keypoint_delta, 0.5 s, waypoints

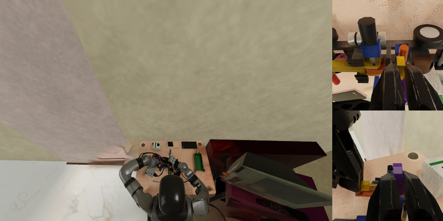R -5 1024 364, -91 13 40, 40 -4 92, 8. L -45 1049 331, 15 96 25, -90 3 43, 6. Camera 1145, 2 77 64, 100 -2 0

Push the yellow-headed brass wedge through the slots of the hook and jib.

R500499500503502508497502492 L498496499506500499494500505
